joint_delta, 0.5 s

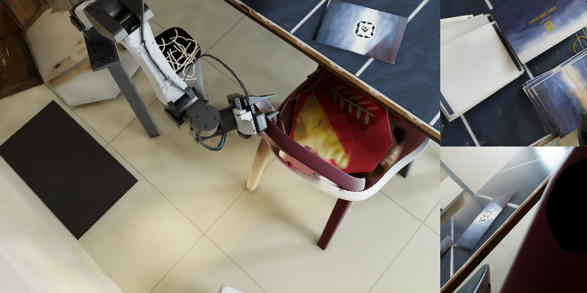R joints -66 140 79 44 -68 22, 359 -645 62, 99 6 -11, -2 -79 -61, 38. L joints 13 78 99 -83 5 12, 285 277 302, 48 2 -88, -1 -100 -2, 98. Camera 174 -1089 949, 4 40 -92, 94 -32 -10

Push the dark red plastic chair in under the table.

R483497498472478556494 L500500500500500500501
